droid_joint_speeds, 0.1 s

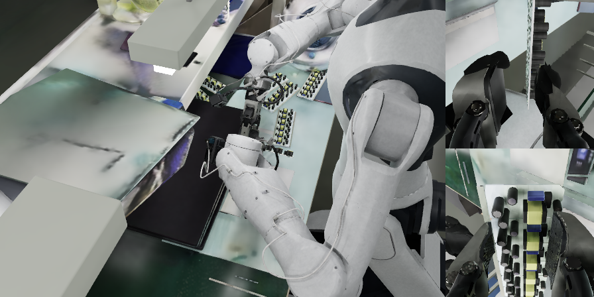R joints -33 -46 18 -110 31 41 38, 324 5 150, 0 67 -75, 0 -75 -67, 43. L joints 72 -38 -55 -123 -15 29 -55, 266 68 175, 0 -75 -66, -2 -66 75, 20. Camera 90 878 1044, 23 -66 -72, -94 -33 0

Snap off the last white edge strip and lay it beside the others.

[0.01, 0.00, -0.01, 0.00, 0.01, 0.00, -0.01, 1.00, -0.03, -0.12, 0.11, 0.04, 0.10, 0.03, 0.06, 0.83]
